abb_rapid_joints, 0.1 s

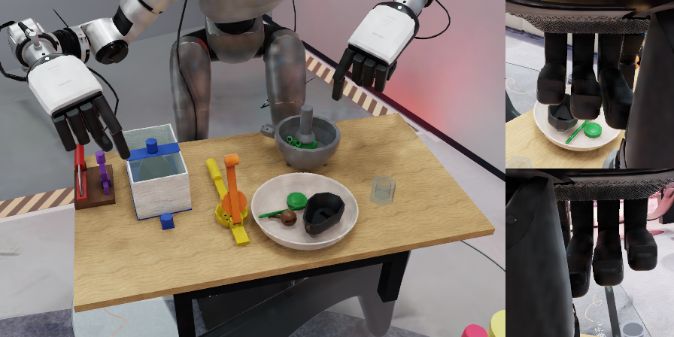R joints -25 -49 -75 18 3 -67 69, 209 -294 360, 15 39 -91, 91 31 29, 47, tips 6 82 206, -10 180 199, -14 78 131, -32 79 122, -51 87 115. L joints 4 63 48 -25 1 -49 -38, 138 146 361, -49 -27 -83, -50 87 1, 53, tips -53 -83 192, -71 -186 184, -50 -79 119, -66 -78 108, -83 -83 96. Camera 949 -281 874, -76 22 -62, 28 96 0
T_ROB_R: MoveAbsJ [-25.3,-48.8,-75.4,17.7,2.5,-66.8,69.0], vmax, fine, tool0;
T_ROB_R: g_MoveTo 46.6;
T_ROB_R: Set_thumb [6.0,82.0,206.2];
T_ROB_R: Set_index [-10.0,179.6,198.9];
T_ROB_R: Set_middle [-14.3,78.3,130.8];
T_ROB_R: Set_ring [-31.7,79.4,121.8];
T_ROB_R: Set_little [-51.5,87.1,115.3];
T_ROB_L: MoveAbsJ [4.1,62.7,48.1,-24.8,0.8,-49.3,-37.8], vmax, fine, tool0;
T_ROB_L: g_MoveTo 52.6;
T_ROB_L: Set_thumb [-53.5,-82.6,192.0];
T_ROB_L: Set_index [-71.1,-186.3,184.0];
T_ROB_L: Set_middle [-49.7,-79.3,119.1];
T_ROB_L: Set_ring [-65.6,-78.5,108.1];
T_ROB_L: Set_little [-83.2,-83.2,95.7];

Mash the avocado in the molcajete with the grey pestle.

T_ROB_R: g_MoveTo 53.9;
T_ROB_R: Set_thumb [5.9,82.9,206.5];
T_ROB_R: Set_index [-10.0,178.9,199.0];
T_ROB_R: Set_middle [-14.3,78.3,130.7];
T_ROB_L: MoveAbsJ [4.1,63.0,48.5,-24.7,0.7,-49.1,-38.2], vmax, fine, tool0;
T_ROB_L: g_MoveTo 62.3;
T_ROB_L: Set_thumb [-53.7,-83.2,192.2];
T_ROB_L: Set_index [-71.1,-185.6,184.2];
T_ROB_L: Set_middle [-49.7,-79.3,119.0];
T_ROB_L: Set_ring [-65.6,-78.4,108.0];
